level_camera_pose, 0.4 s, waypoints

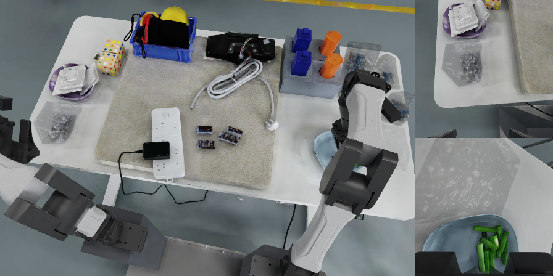R 389 829 347, 41 89 -22, 20 -32 -93, 17. L -456 700 290, 14 83 55, 97 -1 -23, 73. Camera 873, 0 91 42, 100 0 0
R597707337541589478520468407017 L386675323514583555597499477073

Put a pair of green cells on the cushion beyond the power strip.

R597716336537588470521461411016 L386675323514583555597498477073
